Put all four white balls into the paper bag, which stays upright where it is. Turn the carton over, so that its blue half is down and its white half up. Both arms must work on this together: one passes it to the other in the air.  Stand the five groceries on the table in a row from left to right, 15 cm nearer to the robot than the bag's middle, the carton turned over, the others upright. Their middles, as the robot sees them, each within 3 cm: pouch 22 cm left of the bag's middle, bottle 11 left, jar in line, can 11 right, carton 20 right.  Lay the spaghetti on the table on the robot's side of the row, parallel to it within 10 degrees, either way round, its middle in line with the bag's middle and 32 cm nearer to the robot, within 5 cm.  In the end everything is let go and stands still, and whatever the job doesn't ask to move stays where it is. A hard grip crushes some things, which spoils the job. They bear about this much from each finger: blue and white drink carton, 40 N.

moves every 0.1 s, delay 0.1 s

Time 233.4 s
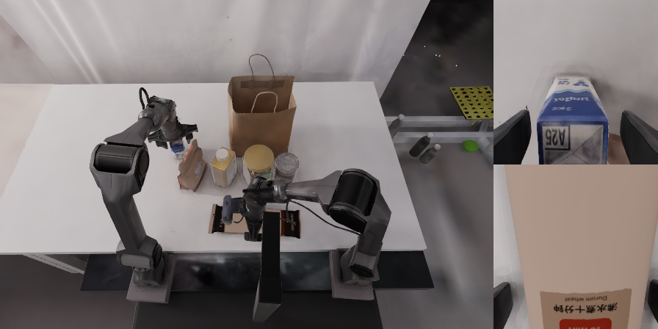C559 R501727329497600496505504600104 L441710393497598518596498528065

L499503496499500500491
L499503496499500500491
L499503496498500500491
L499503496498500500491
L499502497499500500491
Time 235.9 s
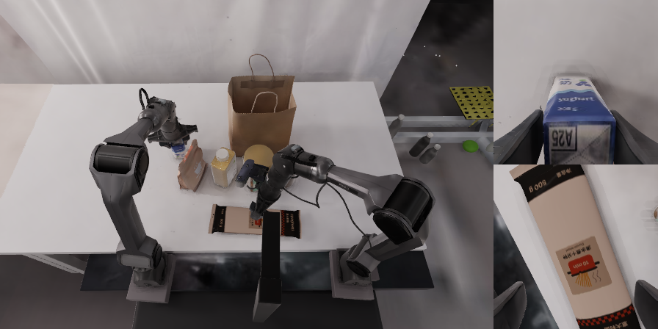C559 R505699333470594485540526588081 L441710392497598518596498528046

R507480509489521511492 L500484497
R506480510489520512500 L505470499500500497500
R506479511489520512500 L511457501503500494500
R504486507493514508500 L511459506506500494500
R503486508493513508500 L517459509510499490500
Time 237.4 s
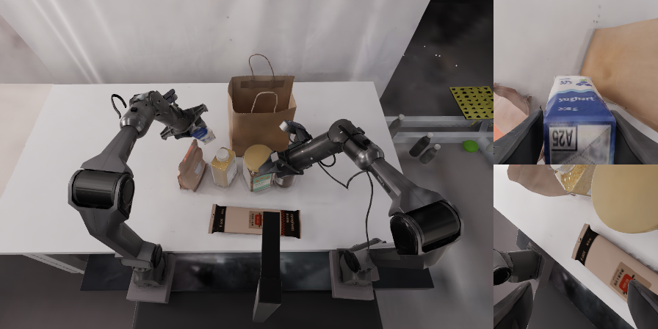C559 R511674349423564494560575528072 L465681387540585535581449530046

R504466519491517517500 L524454468509497476500
R504465519491517517500 L522454466508497476500
R504465519491516517500 L523454469507498475500
R504466519490516517500 L525454470505499474500
R504466519490516518500 L529455477504501474500
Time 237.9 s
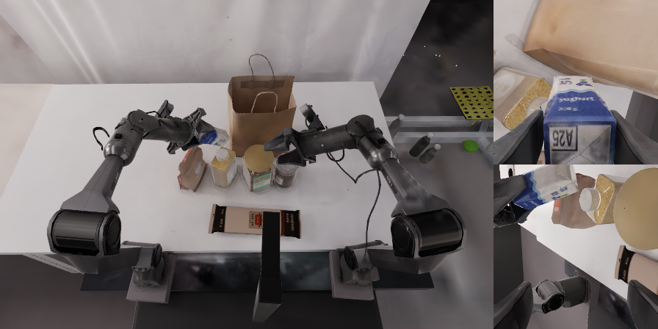C559 R513662357411545508546589504072 L474666373562566542559425530046

R504465520490516518500 L532455483503502474500
R505464520490515518500 L534454489502502474500
R505464521489515518500 L536453491501503474500
R506465521490515518500 L536452493501504474500
R506466521491514517500 L535452495501504474500
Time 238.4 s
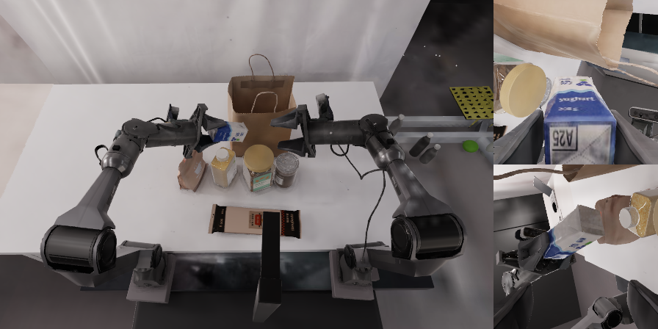C559 R515649364406526522522596483072 L485652367580543542531410531046

R506470519493513515500 L531455497500504477500
R505474517494511513500 L527459498500503479500
R504480513496508509500 L520464500501503484500
R504485510498506506500 L515468501502502487500
R504488508499504504500 L511471501503501490500
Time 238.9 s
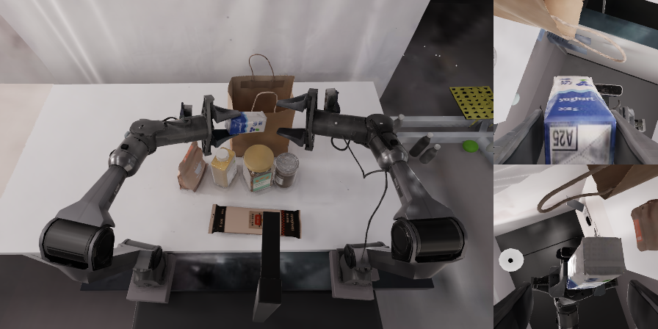C559 R516641370407512533503596471072 L495641366590523537509407535046

R503490507500504503500 L509474501503501492500
R503490506500503503500 L508474501504501492500
R503490506500503503500 L508475501504501492500
R502492505500502503500 L507475501504501493500
R502493505500502502500 L506476501504501494500
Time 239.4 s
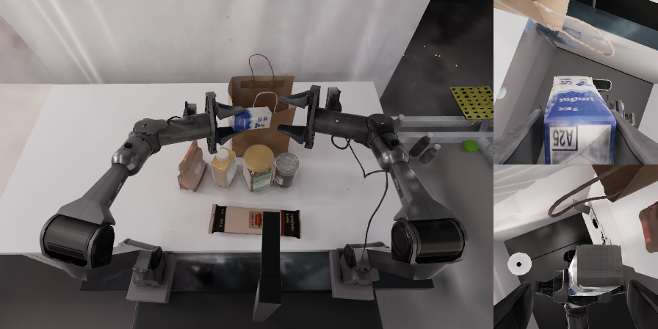C559 R517639371407510536499595470072 L498638366592517537503407536046

R502493504 L504478501504501495500
R502494504 L503479501504501495500
R502494504 L503480500504501496500
R502494504 L503480500504501496500
R502495504 L503480500504501496500
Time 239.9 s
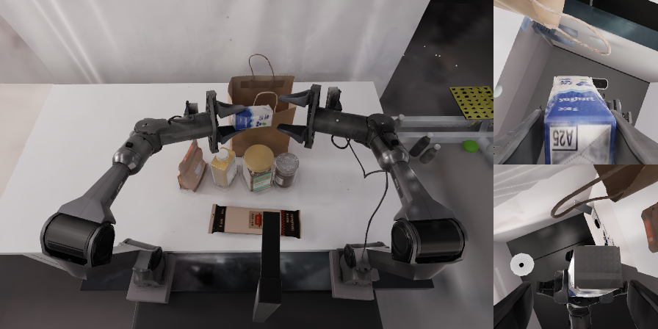C559 R517638371407509536497595469072 L498637366592516536501407537046

R502496503 L503480500504501496500
R501498502 L503480499504501496500
R501499502 L503480500504501496500
R501499502 L502484499504501497500
R501499501 L502487499503501497500
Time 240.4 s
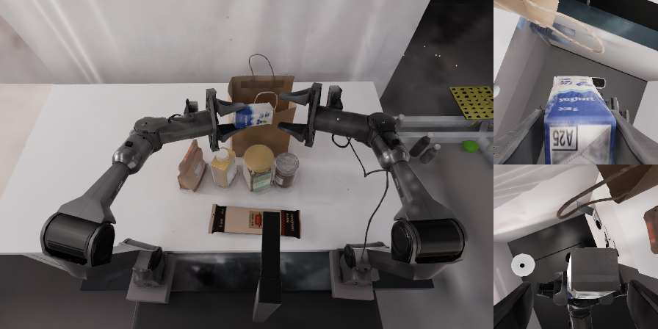C559 R517638372408509537497595470072 L499636366592514537500407536046

R500499501 L502488498503501498500
L502488498503501498500
L502488498503501498500
L502488499503501498500
L501488499503501498500
R499505501499500501500 L501488499503501498500
R498511502498499502500 L502488499503501498500
R491512502498499502500 L502488499503501498500
R483512502497499501500 L501488499503501498500
R477510502 L501488499503501498500
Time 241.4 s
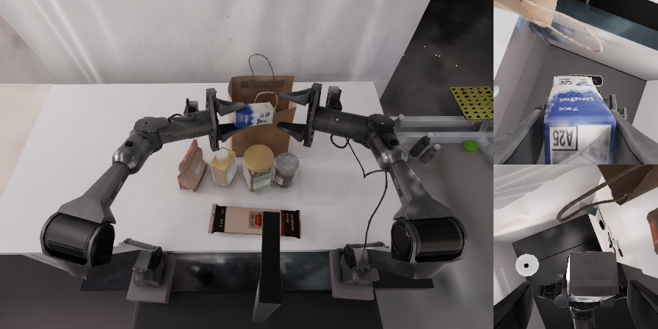C559 R516638372408507538495595469072 L499635366592514537500407536046

R474509502 L502488499503501498500
R476507503 L502488499503501498500
R479506503 L501488499503501498500
R484504503 L501488499503501498500
R487503503 L502488499503501498500
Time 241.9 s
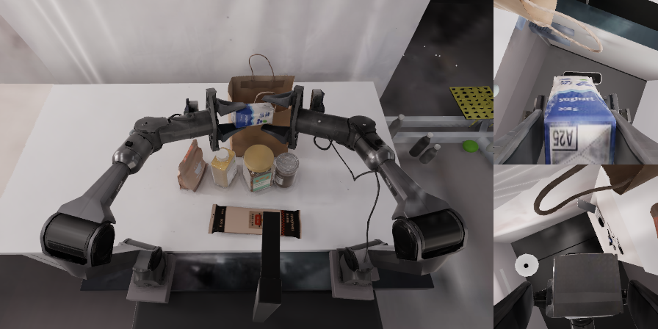C559 R506640372407507537495594467072 L499635366592514537500407536046

R491503503 L501488499503501498500
R493503502 L501488499503501498500
R495504502 L502488499503501498500
R496504502 L502488499503501498500
R497504502501499499495 L501488499503501498500
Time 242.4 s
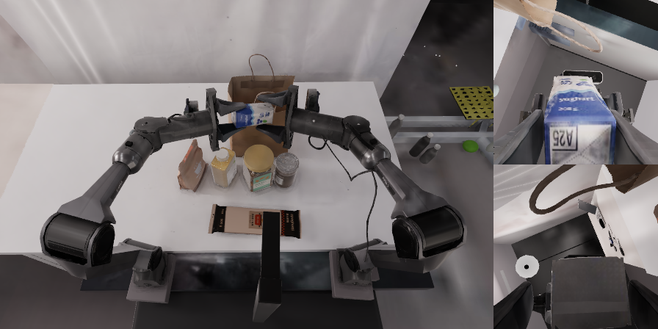C559 R504640372408507538494594467072 L499635366592514537500407536046

R498503501501499499495 L501489499503501498500
R498503501500499499491 L502489499503501498500
R498503501500499500491 L501489499503501498500
R498503501500499500491 L501489499503501498500
R498504501500499499491 L501489499502501498500
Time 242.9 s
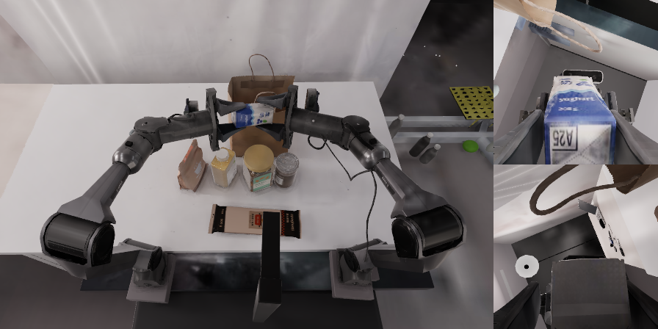C559 R504640373408507538494594468059 L499635366592514537500406535046

R498504500500499499491 L502489499502501498500
R498504500500499499491 L502489498502501498500
R498504500500499499491 L502490498
R498504500500499499491 L502492498
R498504500500499499491 L502492498
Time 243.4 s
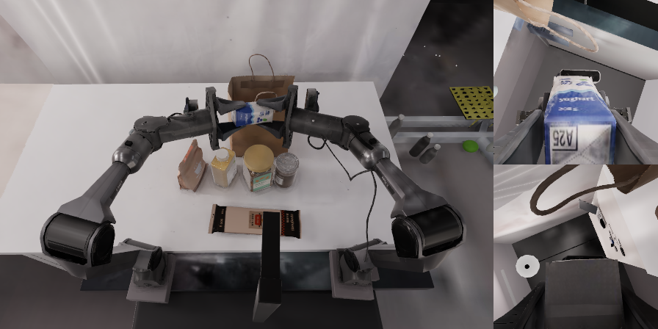C559 R504640373408507538494594468047 L499634367592513537499406535046

R498504500500499499495 L501492498
R498503500500499499495 L502492498
R499503500500499499495 L502492497502501498538
R499503500500499499506 L502491497502501498538
L501492497502501499524
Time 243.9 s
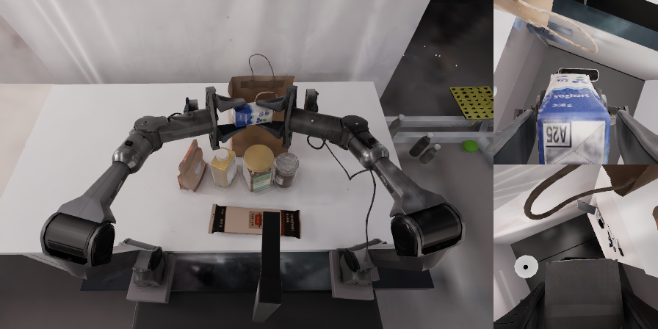C559 R503641373408508537495594467046 L499634367592512537499406535068

R500496498 L501493497502501499505
R500495497 L501493497
R500494497 L501493497
R500494497 L501494497
R500494497 L488492493
R500494497 L474491488
R508495500 L464493485503501502500
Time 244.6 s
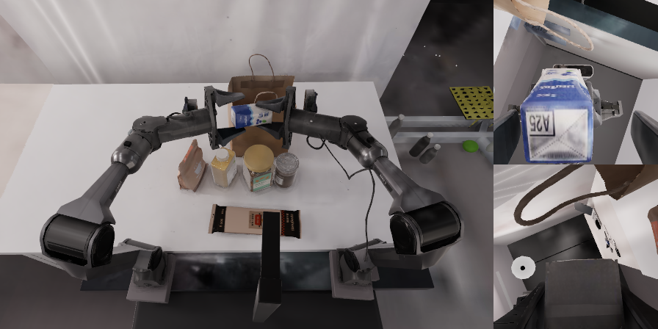C559 R503642374408509537496594467046 L497632366592511538497406534083

R516497502 L462499483502502504500
R525502499505500498500 L468507488504501509500
R530508495508501494500 L474512493506500513500
R531515492512501488500 L479518500509500518500
R529518492515501485500 L482521504511500521500
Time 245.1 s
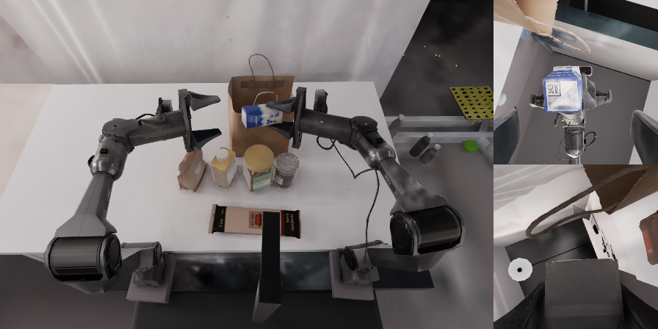C559 R511645374409511539500596471046 L483633363590517540505404529083

R527520494517501482500 L484521507513501522500
R525521496517501481500 L485520510513501523500
R525522497517500481500 L484521514513500523500
R525522499517501481500 L484522517513499523500
R526523501517501480500 L484522518513500523500
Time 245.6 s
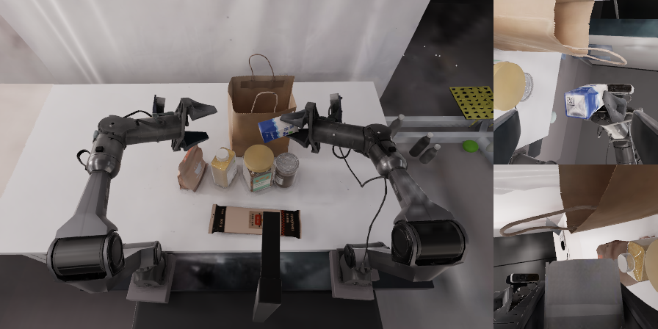C559 R522654373413525543524597492046 L478643365583536542533407514083

R526522502517501480500 L485522517513500523500
R527522502516501480500 L488519515512501521500
R528522502516500479500 L489517514511501519500
R529522502515500479500 L490513513509501515500
R529521502515499478500 L492510512508501513500
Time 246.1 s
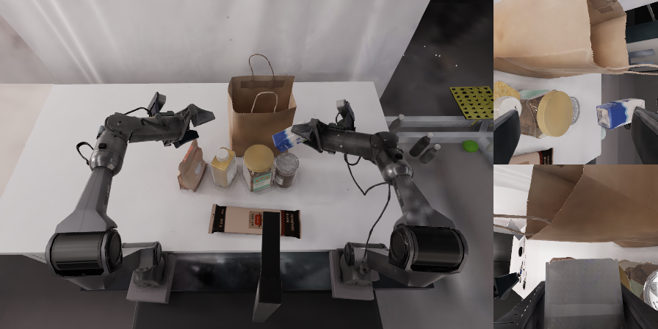C559 R532663374422538549550586513046 L473653370571551548558418501083

R530520502514498478500 L494507509506500509500
R531520503513498477500 L495505508505500507500
R531520502512497477500 L496502506504500505500
R531521502512497477500 L498502504502500504500
R530522501511496477500 L498501503
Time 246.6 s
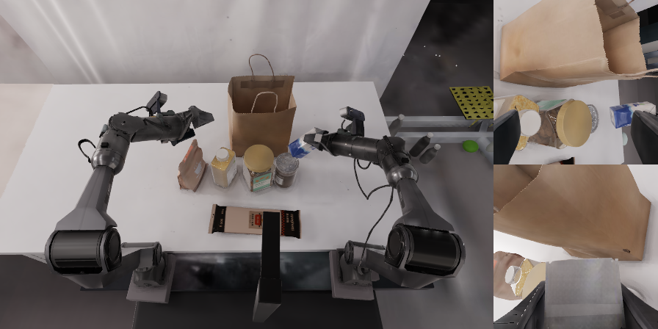C559 R544672374433551554572563529046 L472656372567555551565424496083

R529523501510496477500 L499501503
R524527499509495476500 L499500503
R520531497508494476500 L499499503
R514537495507492476500 L498499503
R510540493506491476500 L498499503
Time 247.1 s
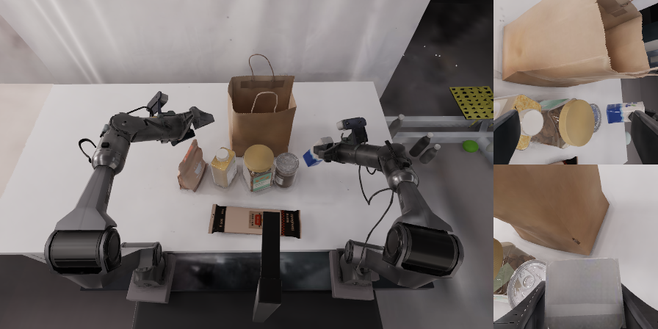C559 R552683374446563555584534543046 L472656372566556550566425496083

R505541492504491479500 L498499503
R504539493503493482500 L499499503
R503533495502494485500 L499499503
R503521498502497490500 L499499503
R503517499502499494500 L499499503
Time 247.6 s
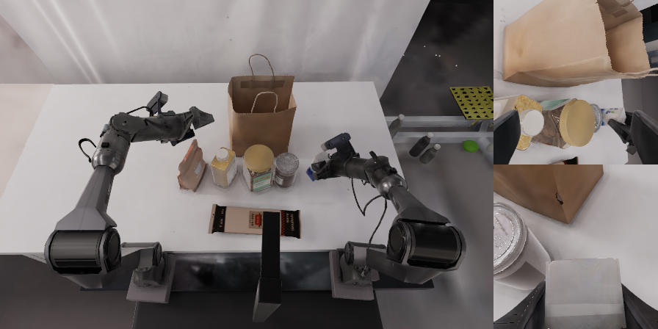C559 R553698370457573552583509555046 L471656372566556550566425496083

R502515500501499496500 L499499503
R502516499501499496500 L499499503
R502514499500500496500 L499499503
R502511499 L499499502
R502510500
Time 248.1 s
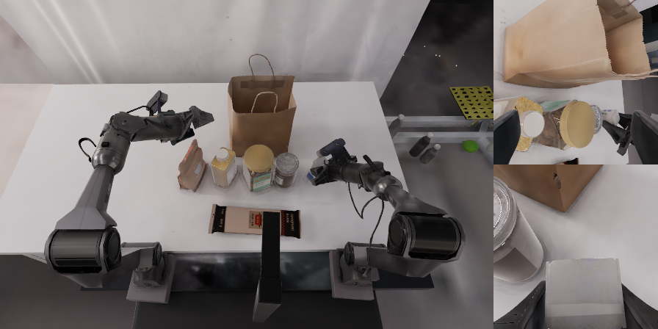C559 R554704370460575553582503557046 L471656372566556551567426496083

R501510499
R501509499
R502508499
R502507499
R501506499
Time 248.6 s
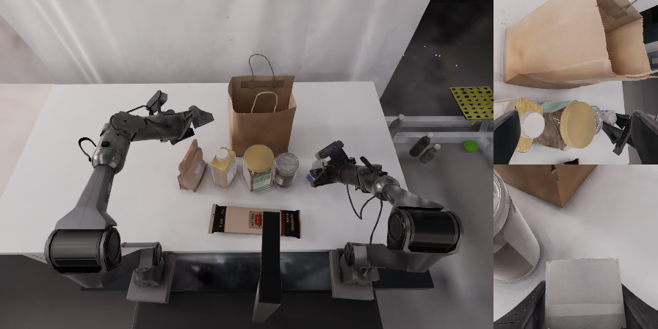C559 R554707370461575553582502557046 L471656372566556551567426495083

R501505499
R501504499
R501503499
R501503498499500500520
R501503498499500500520
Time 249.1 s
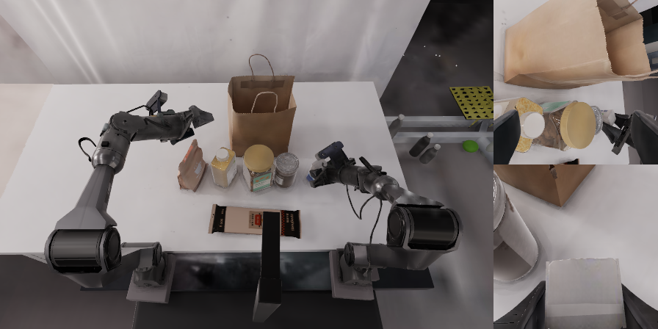C559 R554708370461575553582502557050 L471656372565556551567426496083

R501503498499500500512
R500503498
R500503498
R500503498
R500503498
R500503498
R500503498
R501503498
R500503498
R500503498
R500503498
R500503498
R501502498
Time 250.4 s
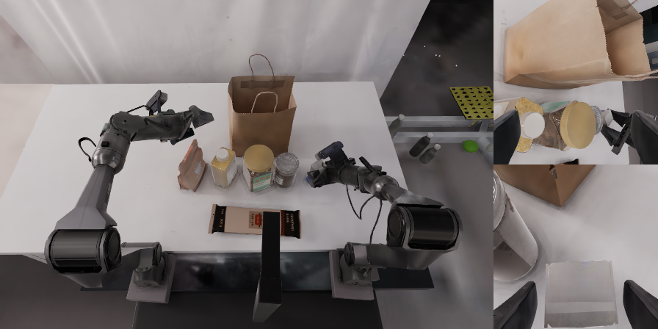C559 R554708370461575553582502557065 L471656372565556551567426496083

R500503498
R500503498
R501502498
R501502498
R500502498
R500502498
R501502498
R500502498
R500502498
R500502498
R501502498
R501503498
R500502498
R500502498
R501502498
R501502498
R500502498
R501498497
R502495495
R504486493
R505477492
R507470490
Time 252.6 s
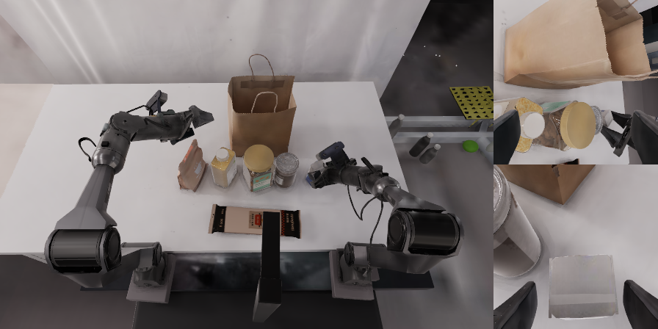C559 R554706368461576552582503557065 L471656372565556551567426496083

R509466488
R510467487
R510470486
R509477487
R508482489
